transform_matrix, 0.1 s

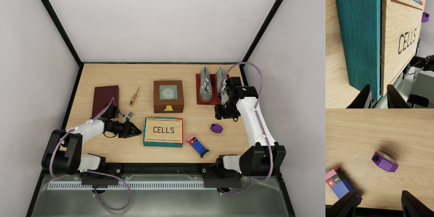R 230 -301 186, 14 2 -99, 10 -100 0, 49. L 183 122 84, -1 -84 -54, -1 -54 84, 19. Camera -179 -1 961, 50 -1 -86, 0 -100 1
right matrix: 0.986 0.095 0.140 0.230 0.094 -0.995 0.015 -0.301 0.141 -0.002 -0.990 0.186; gripper: 0.049
left matrix: 1.000 -0.006 -0.011 0.183 -0.013 -0.539 -0.842 0.122 0.000 0.842 -0.539 0.084; gripper: 0.019

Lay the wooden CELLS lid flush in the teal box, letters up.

right gripper: 0.050
left matrix: 1.000 -0.015 -0.008 0.188 -0.015 -0.518 -0.856 0.121 0.009 0.856 -0.518 0.095; gripper: 0.020
